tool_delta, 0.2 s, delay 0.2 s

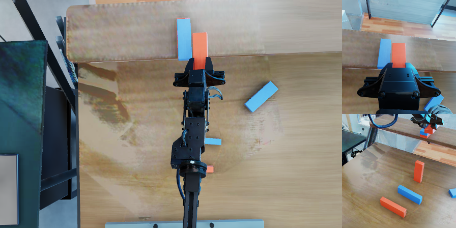R 34 651 132, 9 61 79, 99 -16 1, 29. Camera 845, -4 100 5, 100 4 0

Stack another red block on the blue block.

R522480512508498506489
